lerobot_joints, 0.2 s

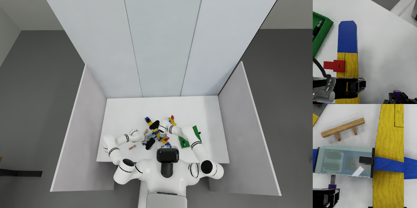R joints 81 119 -156 -39 80 60 22, 312 15 70, 1 0 -100, 65 -76 1, 48. L joints -42 -87 154 80 104 39 272, 270 106 55, 4 -34 -94, -66 69 -28, 13. Camera -90 41 1522, 46 2 -89, 0 -100 -2
{"right_j1.pos": 80.7, "right_j2.pos": 118.7, "right_j3.pos": -155.9, "right_j4.pos": -38.6, "right_j5.pos": 80.1, "right_j6.pos": 60.3, "right_j7.pos": 21.5, "right_grip.pos": 77, "left_j1.pos": -41.7, "left_j2.pos": -87.4, "left_j3.pos": 153.8, "left_j4.pos": 79.8, "left_j5.pos": 103.7, "left_j6.pos": 39.4, "left_j7.pos": 272.2, "left_grip.pos": 21}

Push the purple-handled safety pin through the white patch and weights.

{"right_j1.pos": 81.0, "right_j2.pos": 119.3, "right_j3.pos": -155.7, "right_j4.pos": -37.4, "right_j5.pos": 80.5, "right_j6.pos": 60.9, "right_j7.pos": 20.6, "right_grip.pos": 6, "left_j1.pos": -42.0, "left_j2.pos": -87.1, "left_j3.pos": 153.9, "left_j4.pos": 78.1, "left_j5.pos": 104.1, "left_j6.pos": 39.2, "left_j7.pos": 272.6, "left_grip.pos": 0}
